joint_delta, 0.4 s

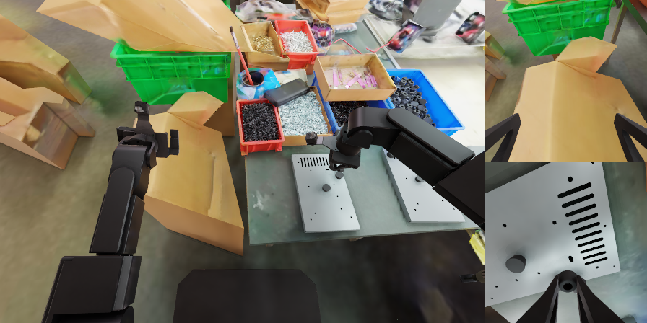R joints -35 35 48 -75 -41 45 79, 530 -242 57, -1 -1 -100, 95 -30 -1, 19. L joints 5 -8 0 92 1 1 -41, 600 270 108, 83 9 -55, 3 -99 -12, 99. Torso joints 42. Base. Camera 218 26 593, 52 0 -86, 0 -100 1

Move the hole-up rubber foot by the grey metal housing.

R480500513537464353497495 B500500500
